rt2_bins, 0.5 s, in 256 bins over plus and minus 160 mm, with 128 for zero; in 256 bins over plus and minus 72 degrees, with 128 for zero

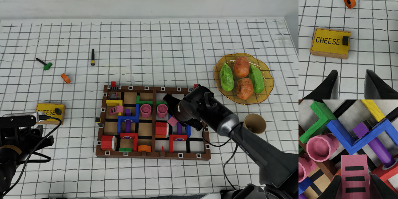R 269 -120 148, 21 7 -98, -68 -71 -20, 25. L 206 300 234, 68 2 -74, 4 -100 1, 24. Camera 0 -2 866, 42 -3 -91, -4 -100 2

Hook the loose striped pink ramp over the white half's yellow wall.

0 155 85 119 130 138 73 255 128 128 128 128 128 128 196
